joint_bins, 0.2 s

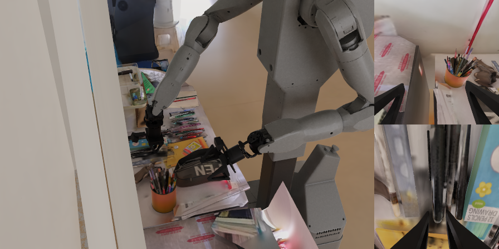R joints -47 -21 87 53 -115 -39 -41, 582 -100 28, 4 1 -100, 2 -100 0, 24. L joints -29 7 7 -115 8 22 3, 453 298 256, 90 0 -43, 0 -100 0, 89. Torso joints -106. Base. Head -25 62. Camera 814 1452 1469, -19 -75 -64, -97 24 0

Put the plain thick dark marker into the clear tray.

128 130 129 124 129 128 130 66 128 128 128 128 128 128 128 252 128 128 128 128 128 128
